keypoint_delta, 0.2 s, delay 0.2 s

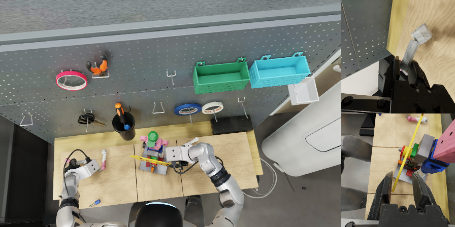R 0 1022 192, -71 70 -8, -10 2 99, 31. L -416 1156 214, -27 72 64, 13 69 -71, 16. Camera 1257, 1 93 36, 100 -1 0

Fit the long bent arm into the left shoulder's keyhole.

R521506489452432501464453490 L521463476583491521579515498
